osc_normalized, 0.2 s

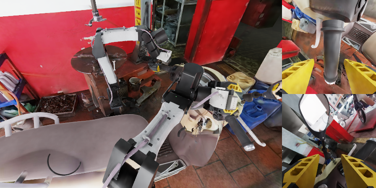R 370 -216 381, 88 -48 -3, -33 -55 -77, 51. L 327 254 232, 47 -9 -88, -77 -52 -36, 71. Camera -31 -416 718, 22 68 -70, 95 -31 0

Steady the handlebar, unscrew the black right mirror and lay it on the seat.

[0.010, 0.012, 0.008, 0.013, -0.030, -0.026, -0.06, 0.000, 0.000, 0.000, 0.000, 0.000, 0.000, -0.49]
